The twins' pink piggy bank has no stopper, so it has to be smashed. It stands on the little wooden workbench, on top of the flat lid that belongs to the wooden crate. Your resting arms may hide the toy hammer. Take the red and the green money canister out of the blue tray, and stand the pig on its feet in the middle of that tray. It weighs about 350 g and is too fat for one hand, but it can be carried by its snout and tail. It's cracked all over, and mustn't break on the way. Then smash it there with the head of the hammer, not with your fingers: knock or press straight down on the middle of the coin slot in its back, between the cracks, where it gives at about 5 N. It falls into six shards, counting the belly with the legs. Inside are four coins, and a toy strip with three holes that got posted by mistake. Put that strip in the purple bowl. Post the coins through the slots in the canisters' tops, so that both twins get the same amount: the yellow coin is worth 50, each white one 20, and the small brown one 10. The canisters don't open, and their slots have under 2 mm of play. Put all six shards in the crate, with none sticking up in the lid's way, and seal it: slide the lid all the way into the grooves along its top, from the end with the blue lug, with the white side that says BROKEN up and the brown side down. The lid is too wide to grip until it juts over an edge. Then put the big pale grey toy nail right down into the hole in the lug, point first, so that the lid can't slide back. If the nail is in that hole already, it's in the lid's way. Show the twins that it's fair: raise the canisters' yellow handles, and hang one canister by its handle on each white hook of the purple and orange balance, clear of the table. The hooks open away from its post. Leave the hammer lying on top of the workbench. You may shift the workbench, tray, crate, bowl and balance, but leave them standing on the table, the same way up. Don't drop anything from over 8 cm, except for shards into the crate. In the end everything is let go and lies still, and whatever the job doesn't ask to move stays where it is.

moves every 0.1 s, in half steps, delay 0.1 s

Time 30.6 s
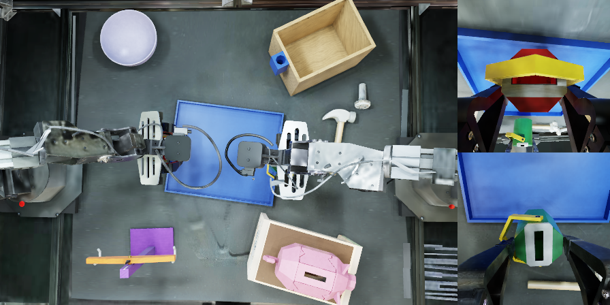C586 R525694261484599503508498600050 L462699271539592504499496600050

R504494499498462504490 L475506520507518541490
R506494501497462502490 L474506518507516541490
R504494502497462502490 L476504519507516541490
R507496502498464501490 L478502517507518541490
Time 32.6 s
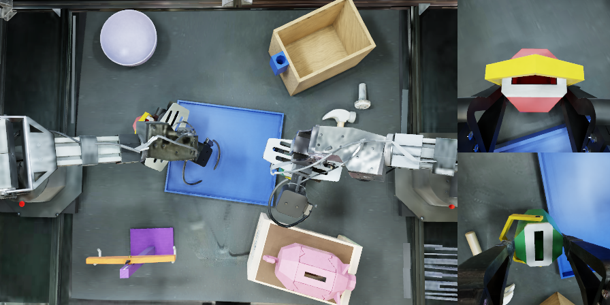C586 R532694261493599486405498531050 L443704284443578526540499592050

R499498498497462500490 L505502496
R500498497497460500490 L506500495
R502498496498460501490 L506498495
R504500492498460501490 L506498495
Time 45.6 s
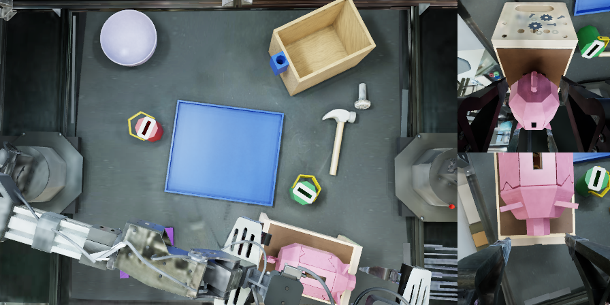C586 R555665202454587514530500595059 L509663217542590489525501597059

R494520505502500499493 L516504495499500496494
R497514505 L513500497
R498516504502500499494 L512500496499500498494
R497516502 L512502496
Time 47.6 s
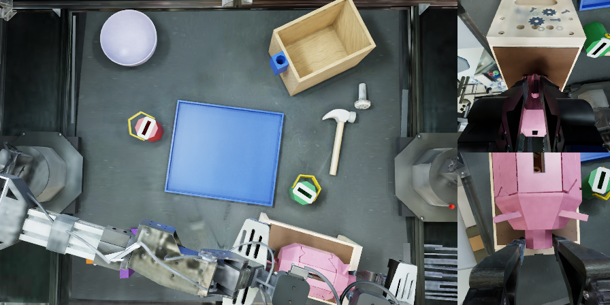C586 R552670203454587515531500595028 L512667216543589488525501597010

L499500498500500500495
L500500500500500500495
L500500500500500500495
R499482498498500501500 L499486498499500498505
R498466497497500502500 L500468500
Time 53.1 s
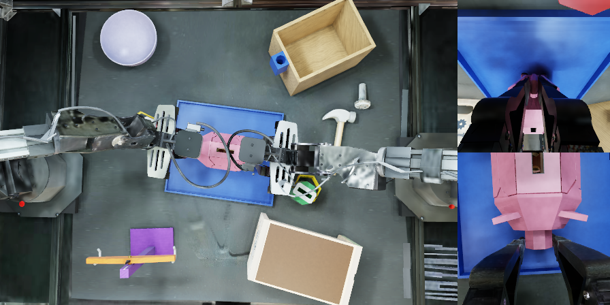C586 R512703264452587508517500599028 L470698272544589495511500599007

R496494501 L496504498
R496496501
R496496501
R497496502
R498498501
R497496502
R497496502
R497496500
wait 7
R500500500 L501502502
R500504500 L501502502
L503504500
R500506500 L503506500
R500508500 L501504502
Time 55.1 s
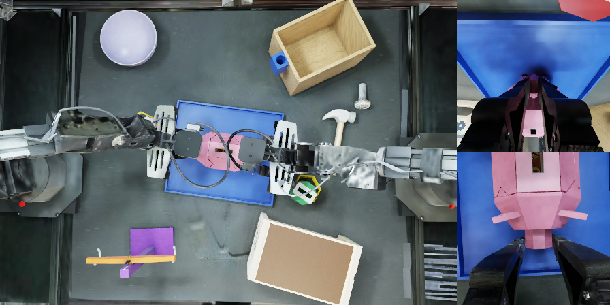C586 R511703264451587509517500599028 L470699271544590495510501599007

R500508500 L501506502
R500508500 L501504502
R502510499 L501504502
R502508499 L501504502
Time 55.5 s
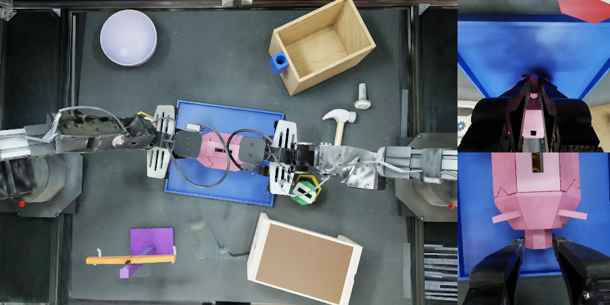C586 R511702264451587509517500599028 L469699271544590495511501599007

R502508499 L502502503
R503508500 L502504503
R502508499 L501504502
R500506500
R502508499 L501504502
R502510499499500498533 L501504502502500499540
R502508499499500498533 L501504502502500499540
R507512499499500496522 L500504503502500499540
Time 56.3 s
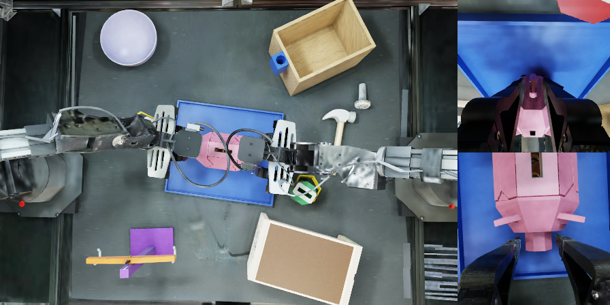C586 R510702264450586509517500599047 L470699272544589495510500599029

R510514497 L500502500500500500522
R508510497 L500500500500500500510
R508508497
R506506498
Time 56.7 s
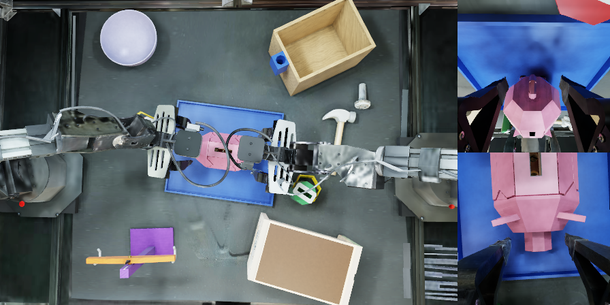C586 R510703264451587509517500598059 L470700272545589495510500599060

R504504499
R502502499
R502502499
hold
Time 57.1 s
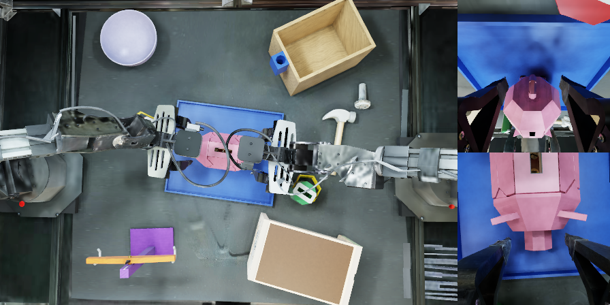C586 R511703264452587508517500598059 L470700272545589495510500599060

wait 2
R510482497 L493480501
R518460496501498502500 L484462502500500497500
R524426491 L468438508502500499500
R530406486498502501500 L453428514
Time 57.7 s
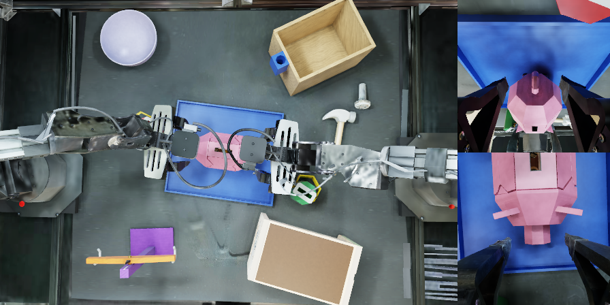C586 R513700264452587509517500599059 L468696271544590495511501599060

R535394470497502492500 L433426525503500508496
R534388456494504487500 L419428533504500512500
R532402447494504482493 L422438533504500515494
R532418447495504481493 L431446532503498513495
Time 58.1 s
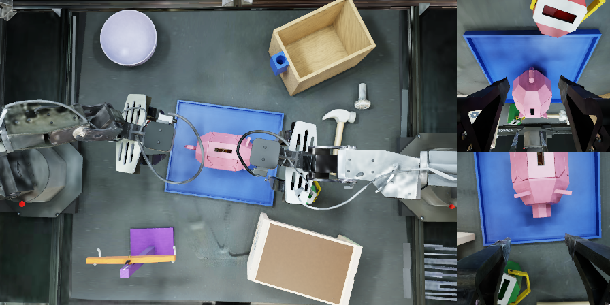C586 R519684259459591507519501598058 L455685275539592495512500599056

R533432451495502481495 L443450525503500510500
R535448444494502479493 L443450527503500510500
R539462439493506475494 L441448529506500511500
R537472440494506477500 L447450526505500509500
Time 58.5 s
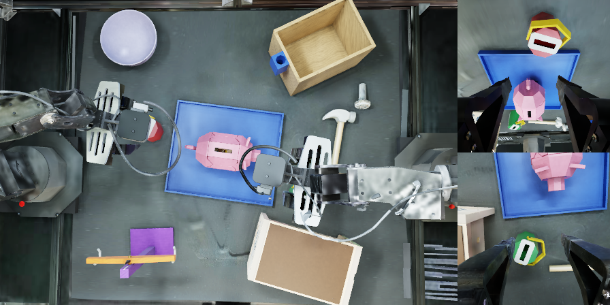C586 R526674250473596505522502598049 L443677279531595496512500599052

R540480438493504475494 L455454523505500509494
R542488434493504472494 L460460521503500508494
R537492443493504475500 L470468516502500506500
R539492439493504475494 L480472516
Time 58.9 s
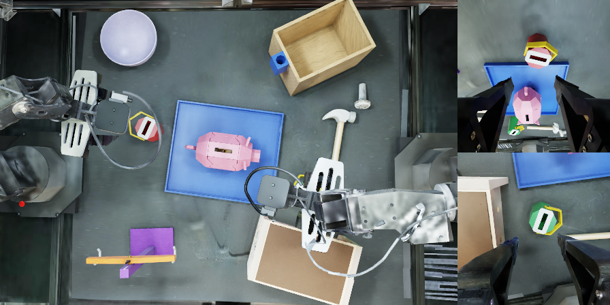C586 R534671239489599501526502597043 L434671282524597497513500599047

R540494435492506473494 L484478512502500503500
R537496440494506477500 L489480511
R539496439493504475494 L492488509501500502500
R543496435493506472494 L493492508500500503500
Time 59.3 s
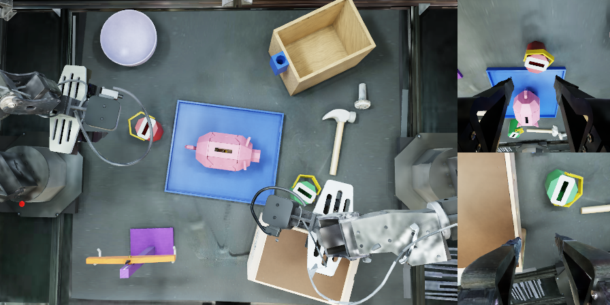C586 R542671229505600497530502595036 L430668283522598498513500599047

R538494442493504475500 L495496507
R539494439493504475494 L501494507
R543496435493504472494 L503492508
R538496442494504477500 L505494506
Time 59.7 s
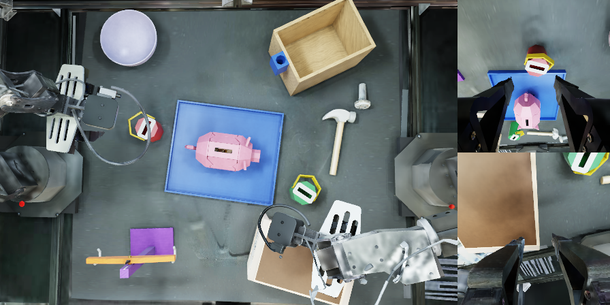C586 R549670219521598492534501594028 L429668283520598497513500599047

R541496439493504475494 L505494506
R543494438492504473494 L506492508
R541494442493504475500 L505494506
R535498447494504479495 L507494505
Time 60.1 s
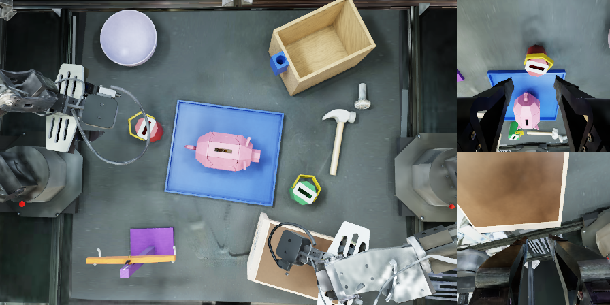C586 R556670209535593487536499593021 L429668284520598497513500599047

R528500455495504481500 L504496502
R523500461495502484500 L503498500
R520500467497502487500
R510506480498500491500
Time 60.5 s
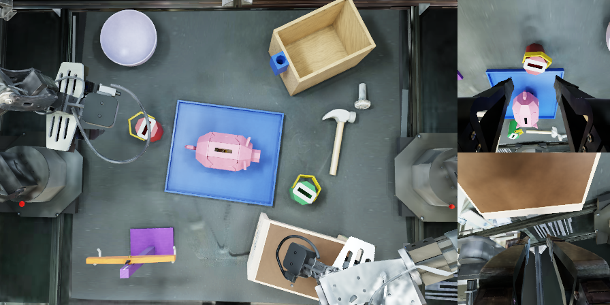C586 R561670202545588483539498592017 L430668284521598498513500599047

R503510490
R500512497
R499514498
R503510500
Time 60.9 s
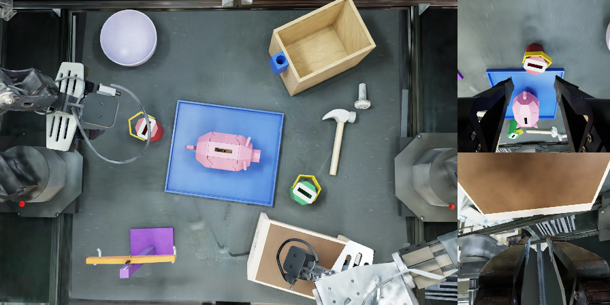C586 R561672200547586482539497592017 L430668284521598498513500599047

R504512502
R501514504
R501510502
R504508502
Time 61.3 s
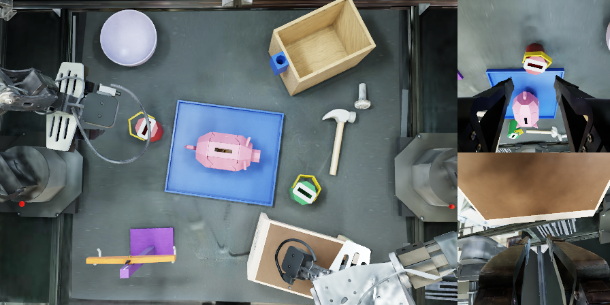C586 R561674200547586482538498592017 L430668284521598498513500599047

R504504502
R504504505
R504504505
R505502503
R502502503
hold
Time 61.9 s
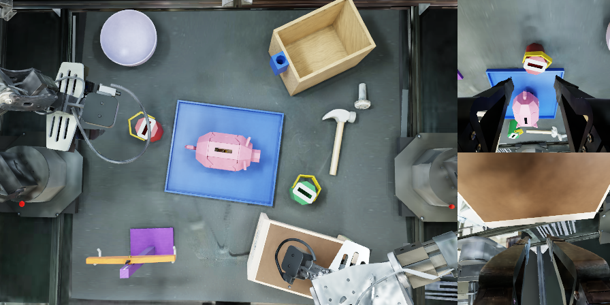C586 R561674200548586483538498592017 L430668284521598498513500599047

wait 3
R498506501
R496512501
R492518503
R491522502
R491522502
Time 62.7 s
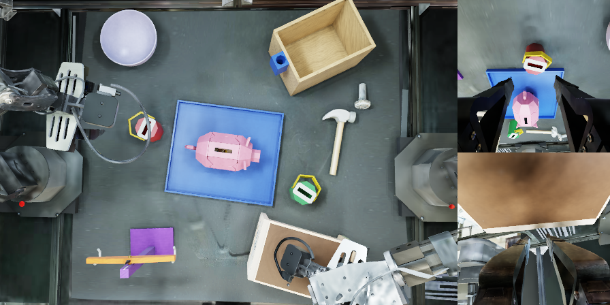C586 R561677200548586483538497592017 L430668284521598498513500599047

R493520501
R492512503
R488512501
R478512507
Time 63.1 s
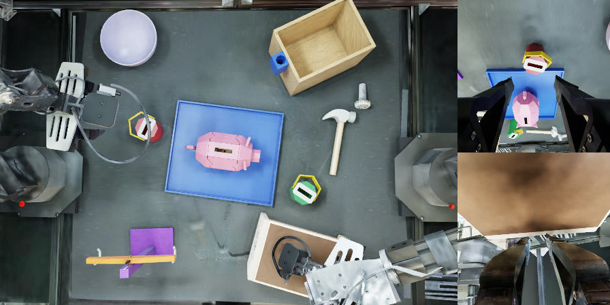C586 R560678200548586482538498592016 L430668284521598498513500599047

R467512510
R453512514
R438512518502504503500
R432510523504506505500
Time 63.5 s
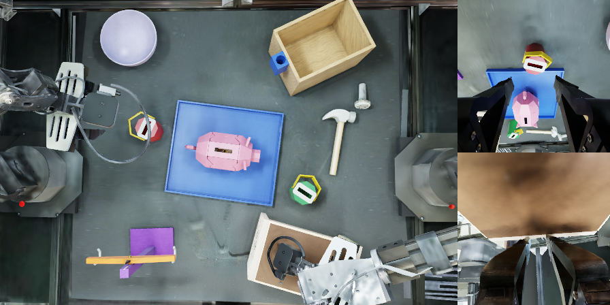C586 R558678200550585482537498593016 L430668284521598498513500599047

R500500500500500500500
R500500500
R518502496
R515500496
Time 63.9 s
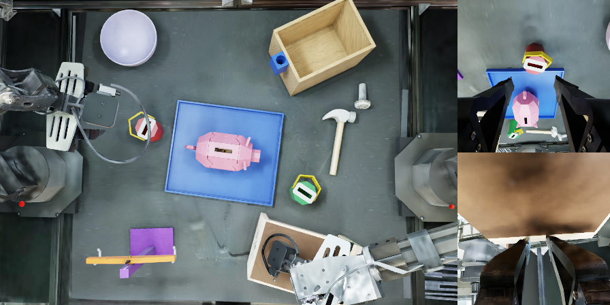C586 R556678201550584481538499593016 L430668284521598498513500599047

R512500496
R509500495
R509500495
R509500495
R505500496
R502498496
R494500499
R484500502
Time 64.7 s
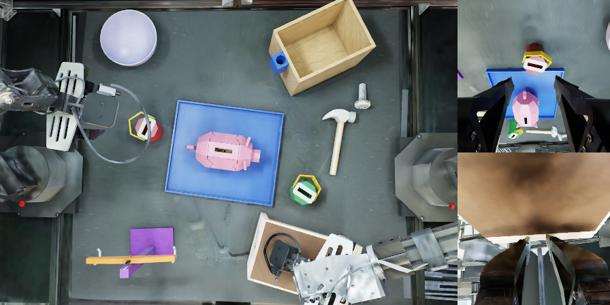C586 R556678201550584480538499592016 L430668284521598498513500599047

R472500504
R462500507
R456500509
R454500513
